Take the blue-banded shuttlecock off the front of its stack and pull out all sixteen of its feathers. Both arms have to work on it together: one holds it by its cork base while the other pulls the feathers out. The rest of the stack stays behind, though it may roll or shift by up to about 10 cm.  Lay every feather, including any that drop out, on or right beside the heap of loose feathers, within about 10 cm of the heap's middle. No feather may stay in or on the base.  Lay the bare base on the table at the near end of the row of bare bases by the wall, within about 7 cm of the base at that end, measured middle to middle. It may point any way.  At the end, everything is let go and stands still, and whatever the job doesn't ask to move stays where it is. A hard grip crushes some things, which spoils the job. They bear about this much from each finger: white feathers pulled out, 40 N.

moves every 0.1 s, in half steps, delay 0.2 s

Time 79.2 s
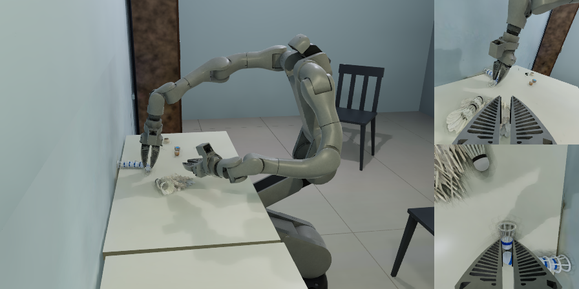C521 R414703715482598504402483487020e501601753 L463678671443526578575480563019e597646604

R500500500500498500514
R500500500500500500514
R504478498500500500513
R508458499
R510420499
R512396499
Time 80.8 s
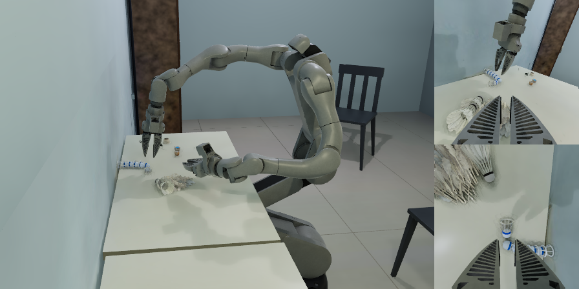C521 R417688715482598505402483486032e498588760 L463678671443526578575480563019e597646604

hold
hold
hold
hold
hold
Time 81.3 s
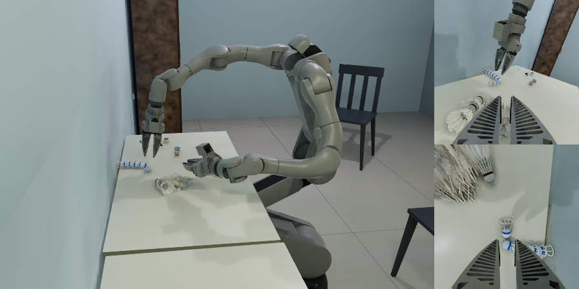C521 R417688715482598505402483487032e498588760 L463678671443526578575480563019e597646604

hold
hold
hold
hold
hold
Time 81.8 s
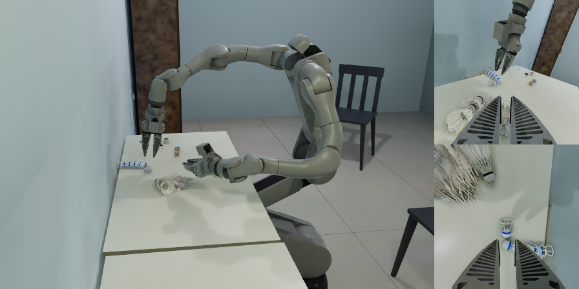C521 R417688715482598505402483487032e498588760 L463678671443526578575480563019e597646604

done
